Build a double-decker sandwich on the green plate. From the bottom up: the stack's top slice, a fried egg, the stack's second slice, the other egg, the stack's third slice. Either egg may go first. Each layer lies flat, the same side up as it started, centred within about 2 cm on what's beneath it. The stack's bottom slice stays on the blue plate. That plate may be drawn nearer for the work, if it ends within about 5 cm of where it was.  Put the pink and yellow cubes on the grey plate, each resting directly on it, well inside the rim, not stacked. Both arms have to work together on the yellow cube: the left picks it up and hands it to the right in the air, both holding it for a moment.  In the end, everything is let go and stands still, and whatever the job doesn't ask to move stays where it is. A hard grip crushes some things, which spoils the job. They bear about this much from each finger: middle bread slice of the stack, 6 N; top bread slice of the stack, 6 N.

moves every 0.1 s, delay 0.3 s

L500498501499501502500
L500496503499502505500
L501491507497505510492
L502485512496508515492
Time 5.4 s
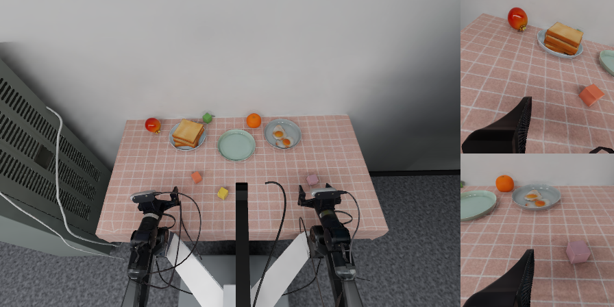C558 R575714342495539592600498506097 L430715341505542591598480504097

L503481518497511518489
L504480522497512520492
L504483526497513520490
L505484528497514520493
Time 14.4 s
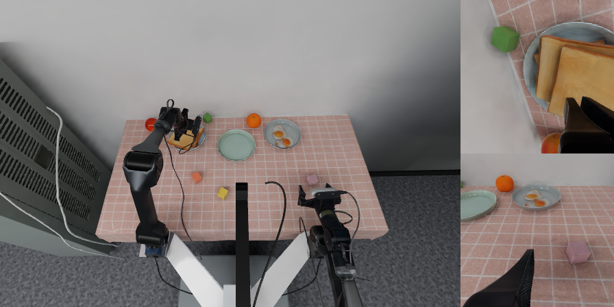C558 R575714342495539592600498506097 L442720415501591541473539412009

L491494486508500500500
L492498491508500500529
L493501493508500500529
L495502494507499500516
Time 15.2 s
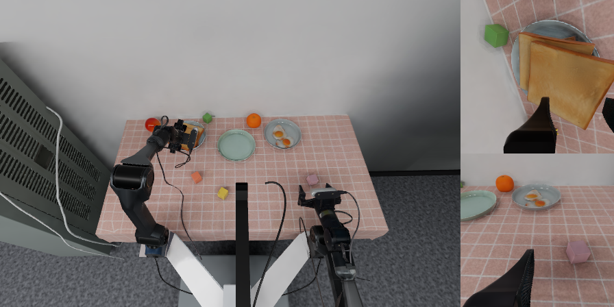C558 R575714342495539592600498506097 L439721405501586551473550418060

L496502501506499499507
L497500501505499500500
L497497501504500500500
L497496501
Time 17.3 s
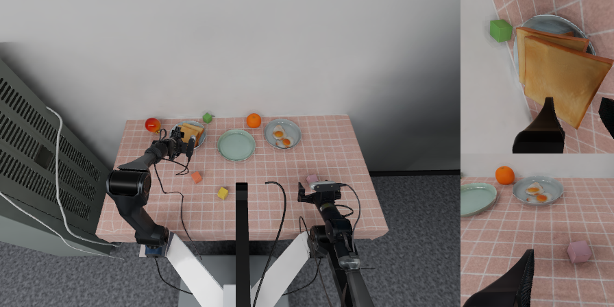C558 R574710346493551586600497509097 L436724402502575566473564428052

R491497536494495496500 L501510509503500500500
R491497535494496497500 L501513508
R491500538493495496494 L501515509
R489505540491495496494 L501514510
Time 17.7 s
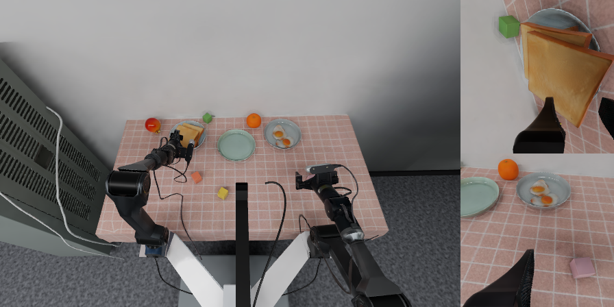C558 R571707356492560579599494515097 L436725403502568573473570435052

R489507537491495496500 L502512511
R489508538490496497500 L502509512
R489511539487496496500 L502508512
R490511534487496496500 L502507511
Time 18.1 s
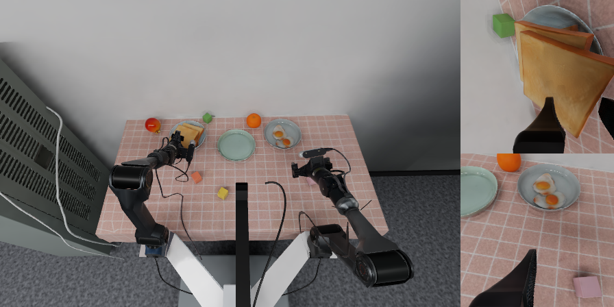C558 R568710368491570571598493520092 L435729405501569572473570434052

R490513533485496496500 L502506509
R491515534485495495500 L502505507
R490516535484495495500 L502505506
R489516536485496496495 L503504505
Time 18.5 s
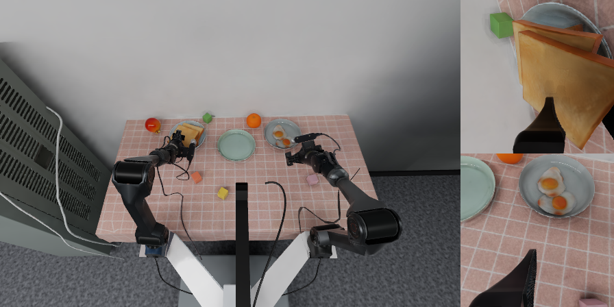C558 R565713381491580560597493524092 L436731407501569573473570434052

R489517536486496496495 L502502504
R489517536487496496500 L502501504
R489516536488496497500 L501500503501501500494
R489516536489495497500 L501499502502501500494
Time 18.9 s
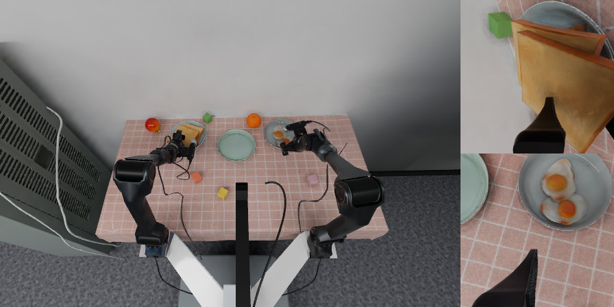C558 R562718392493588547595492529089 L436732408501569573473570434052

R490515533490495497500 L501498501
R489515533490496497500 L500496499502500499488
R489516534491496498500 L500495497503499498488
R491512526493497498500 L500494496504499499494
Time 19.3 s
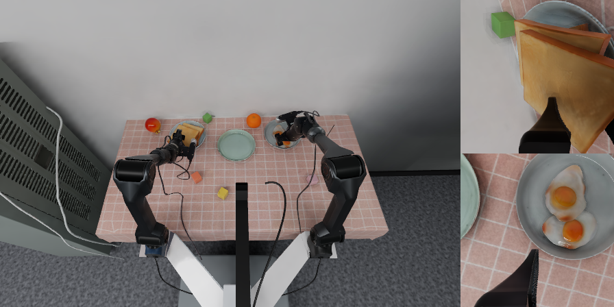C558 R559724407495594534594493534088 L436731409501567574473571435046

R493510518495497499495 L499492497506499498490
R494508513496498499495 L499488498509499498491
R495504508497498499500 L500485499512499496489
R496502503 L501484500513499496493
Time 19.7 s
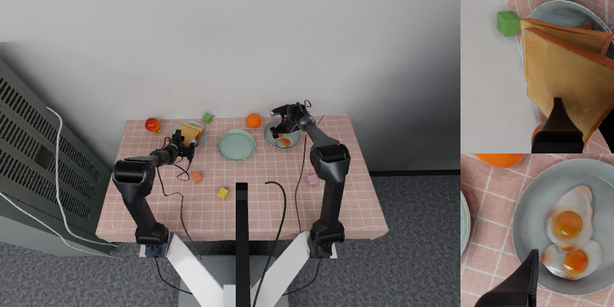C558 R556729417496596527593494537085 L436730408502564577474574438031

R498500500 L501484501511499496492
L502484502509499496495
L502487501506500497493
L501491500504500498495
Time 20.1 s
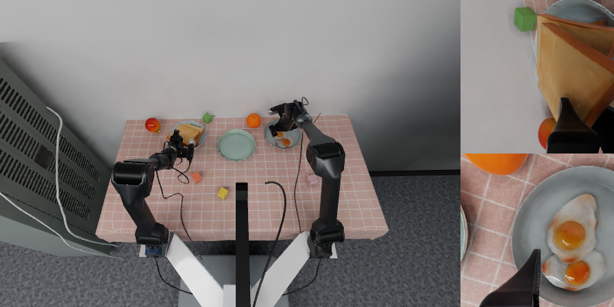C558 R555730419496597525592494538083 L435726408502555583477582447020

L501492499502500499495
L501492499
L501489499
L502489499
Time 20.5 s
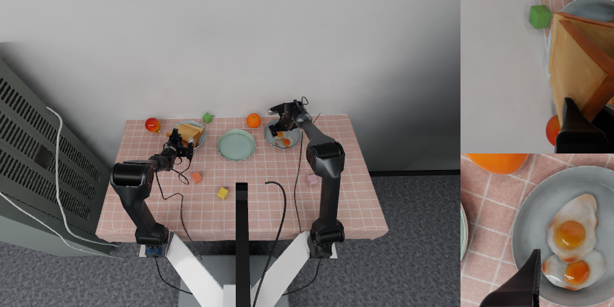C558 R555730419496597524592494538083 L435722409503549587480586452012

L502489499
L502489500
L501491500
L501491501
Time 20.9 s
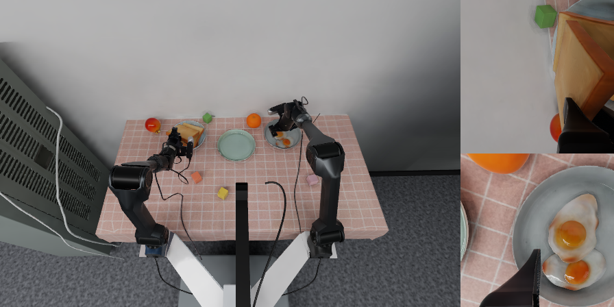C558 R555730419496597524592494539083 L435719409503548588480586453011

L501491501
L502490501
L502492500
L502495500
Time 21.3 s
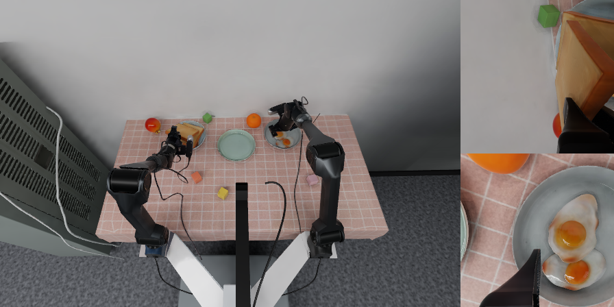C558 R555730419496597524592494539083 L435717409502549587480586453011

L501497501
L501497501
L502497501
L502497501
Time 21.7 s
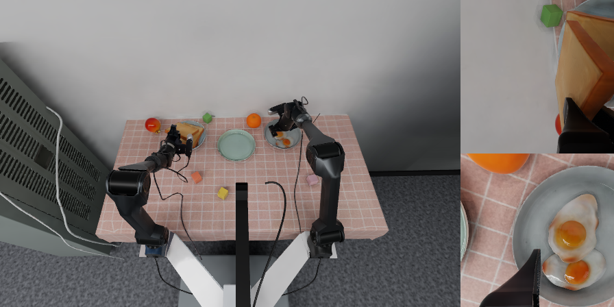C558 R555730419496597524592494539083 L435715409502549587480586453011

L502498501
hold
hold
hold
R499504502499501501500 L508500500500502500500
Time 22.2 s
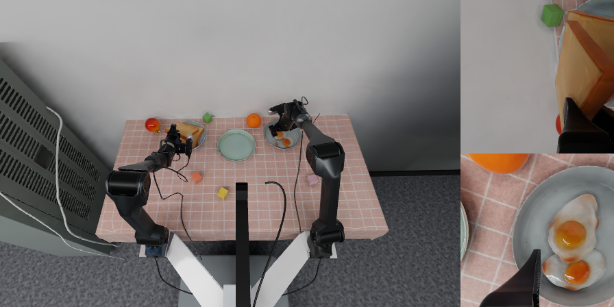C558 R555730419496597524592494539083 L435714409502549587481586453011

R499508504497502501500 L516500500500504500500
R500513506494503501500 L530500499500508500500
R501516507493505501500 L540500499499510500500
R502517506492505501500 L542501499499510500500
R502516504494505501500 L543502499499510500500
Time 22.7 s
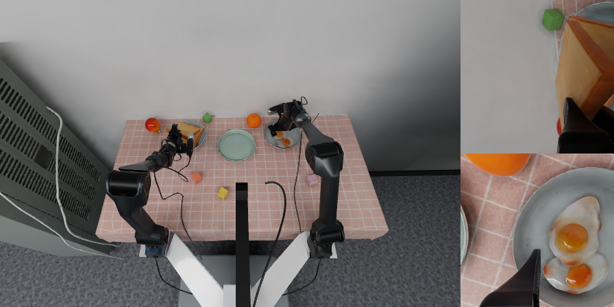C558 R554732421496597522592495539083 L439714409506549587479586454011

R503514503495505501500 L543503499499511500500
R504513503496505501500 L544505498499511500500
R504509502497504500500 L532506498499508500500
R504507501498503500500 L533507498499508501500
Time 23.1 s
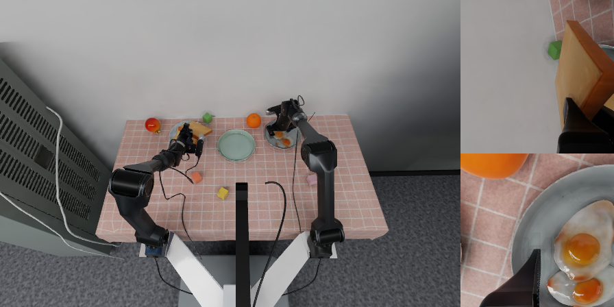C558 R553738422496599515593499536083 L454712409517548586474586457011

R504507500 L536507499499508501500
R504507500 L543507499499510501500
R504506500 L531507499499507501500
R505507499 L531512499498506500500
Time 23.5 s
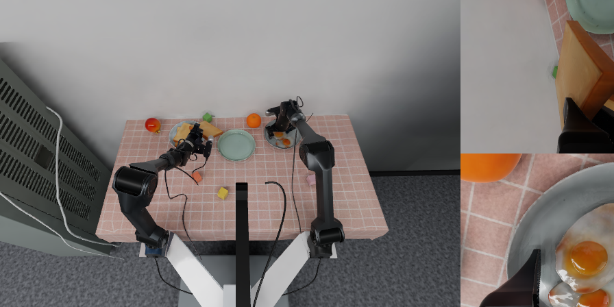C558 R553741423496599513594500535083 L464712408524548585471587460011

R504507499498502500500 L534516498498507501500
R504508499 L541519498499509501500
R505508499 L541523498499509501500
R504508499 L539525499500508500500
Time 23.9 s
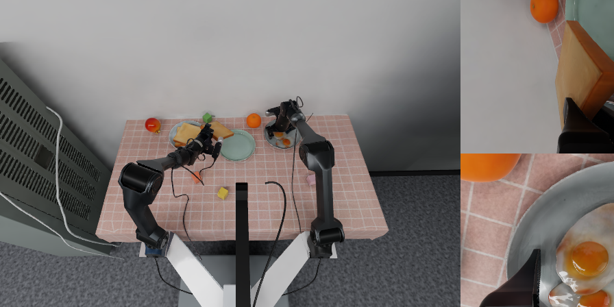C558 R553741423496599512594500535083 L477714408533548581466586463011

R504508499 L538525499501507500500
R504508499499502500490 L533527499501506499500
R504508499499502500490 L528528500502506499500
R505508499499502499484 L517523500501503500500
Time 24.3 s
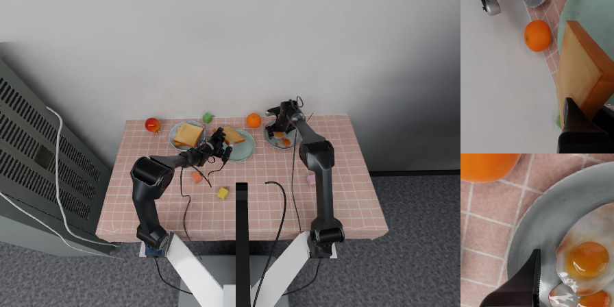C558 R553741423495599512594500535083 L490722407540550577462585464011

R504507499499501499489 L509517500500502501500
R503507499499501499495 L503513499496502505514
R502506499 L500512498493502508514
R502505499 L498516495490502511519
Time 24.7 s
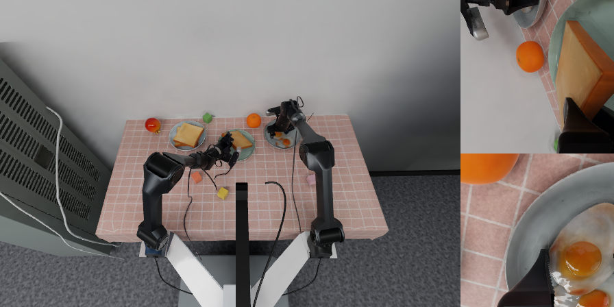C558 R553741423495599512594500534068 L496729407543550575461585466011

R502503499 L497518492488503514513
R502498499499500500506 L496516491488503513514
R502493499 L495513490488503512508
R502484499500500500500 L492508489490502509506
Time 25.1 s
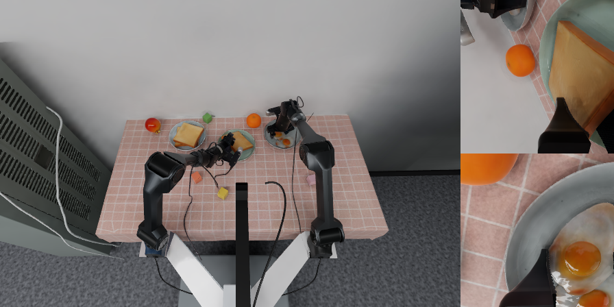C558 R553741423495599512594500533067 L496733407539561569452578459035

R502475499502500501500 L490504487493501507500
R502466500504500501500 L483491488496499504500
R501458500505500502500 L477481488497498502500
R500457501506500502500 L468481493496494502491
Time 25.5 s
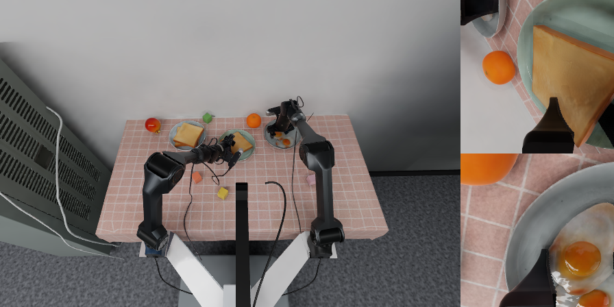C558 R554741423495599512594500533067 L494735404534572561444567452045

R498460502506499502500 L461485500494492503491
R497466502505499502500 L462491502494491503495
R497472501504499501500 L461496504493491503488
R497474501504499501500 L459497506493490502488
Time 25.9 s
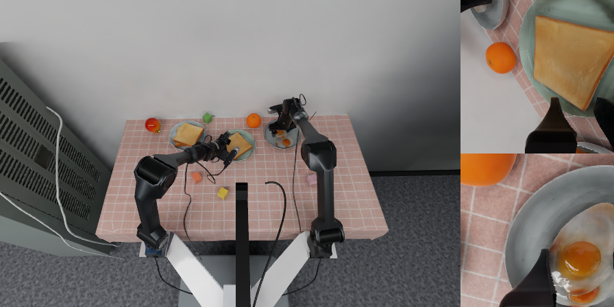C558 R555736423495599514595500532067 L488728402531573561444566449039

R497474502504499502500 L456497508493489503494
R497474502504499501500 L469498505494492502500
R497475501504499501500 L469498503494492501488
R496475502504499501500 L464497502494491502488
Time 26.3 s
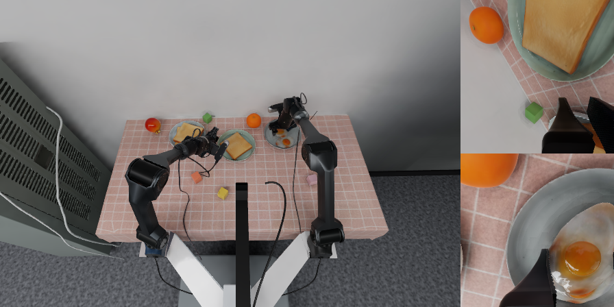C558 R555735423495599514595500532067 L473725405520578559450560438025

R497479502504499501500 L459496502493490502494
R497486501 L469497501494492501500
R498493501 L472497499495493501493
R498498500 L473498497495493501493
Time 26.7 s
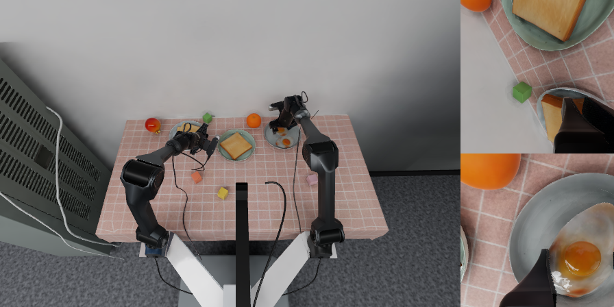C558 R555731423495599516595500532067 L463724406514581556455556430014

L474498497495493501500
L477498497495494501500
L481499497496495501500
L485500497497496500500
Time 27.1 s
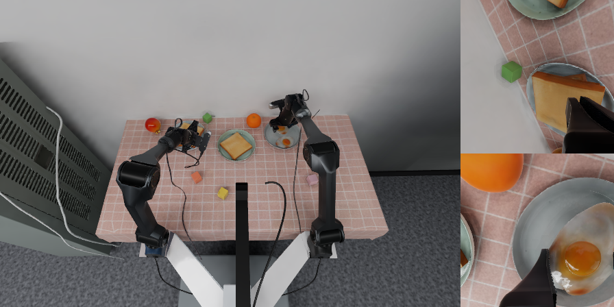C558 R555729423494598517595500532067 L452722407508585553462551423005

L488500497497497500495
L490500498498497500495
L490500498498498501500
L490500497498498500500
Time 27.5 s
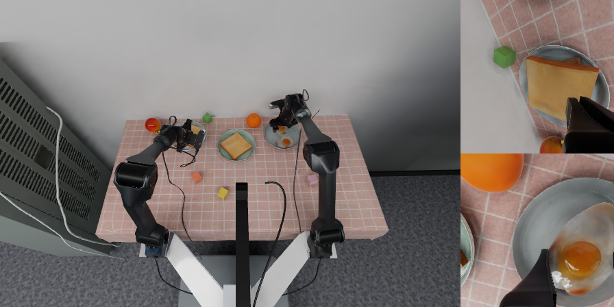C558 R555729423494598517595500532067 L447721406505586551466549420002

L490500497497498500500
L492501497
L496501498
L499502498
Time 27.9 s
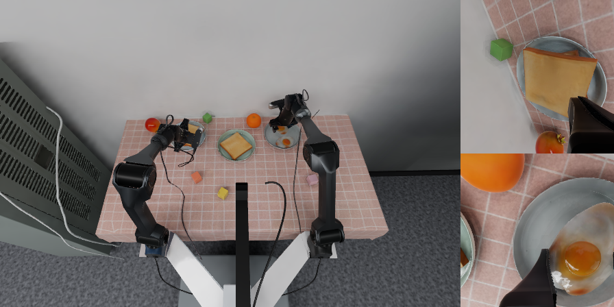C558 R555729423494598517595500532067 L444720406503587550468548418000

L500502498
L500502498
L501502498
L501502498
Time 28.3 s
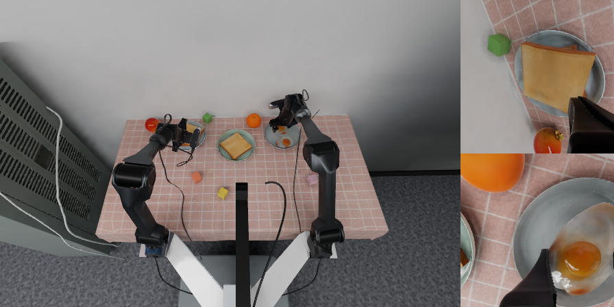C558 R555729423494598517595500532067 L443720406502587549468547418000

L500502499
hold
hold
hold
hold
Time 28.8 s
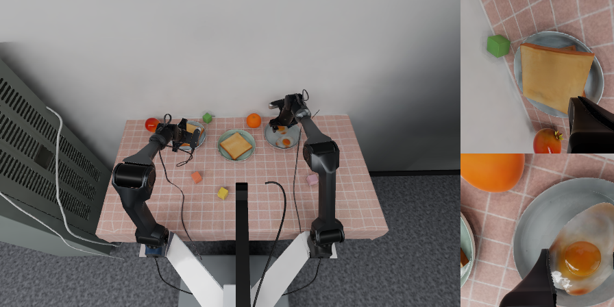C558 R555729423494598517595500532067 L443720406503587549468547418000

R494500499500498500500 L502502506498500501500
R487500497500496500500 L504503513
R474500492500492500500 L507506525495500501500
R464501489500488500500 L508510532493500501500
R466501490499489500500 L508510529493501501500
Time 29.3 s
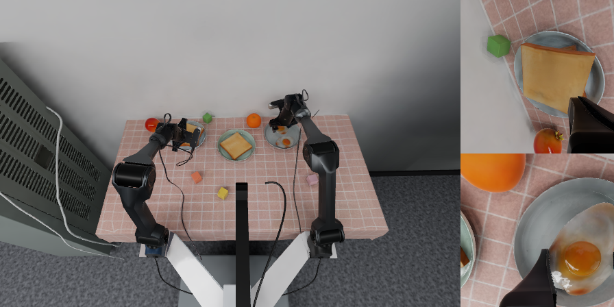C558 R553729423494598517594500534067 L443720407503588548468546417000

R465501489500488500500 L509511527494501502500
R464501488500488500500 L510510528494501502500
R462501487500487500500 L511510530495501502500
R460501487500487500500 L510511529495501501500
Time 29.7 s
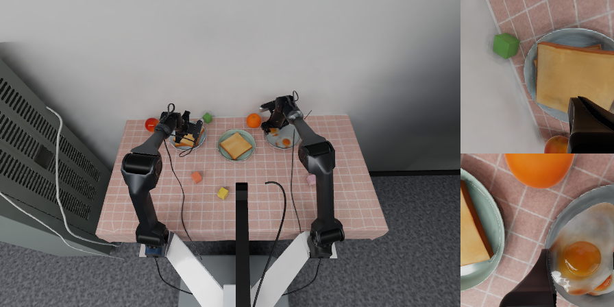C558 R543728420492598516590500544067 L444722417502590543468541415000

R459501487501487500500 L509511528496501501500
R460501488501487500500 L509511526497501502500
R460503488501489501500 L508512521497501502500
R460505489501492501500 L507513517
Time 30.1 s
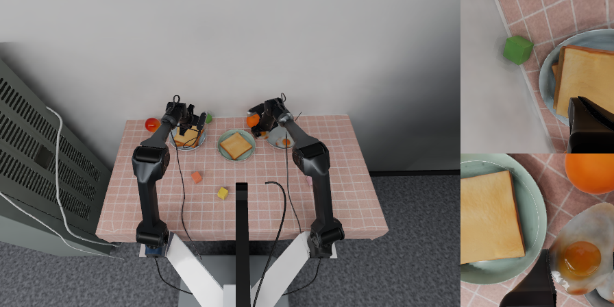C558 R529728415489598515582500558067 L448724429502592538467537413000

R461508490500493500500 L506514514
R460512490500496500500 L504515509
R460516489 L503517505
R470515491 L502514502
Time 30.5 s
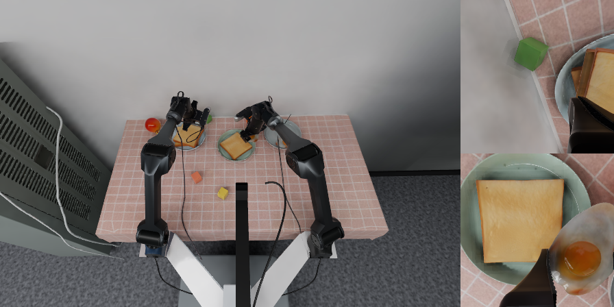C558 R515728410486598515574500568067 L450728436502593536466535412000

R479516494 L500510500
R486517498 L499507498
R494516501 L497505495501499500500
R498514503 L495500494502497500500
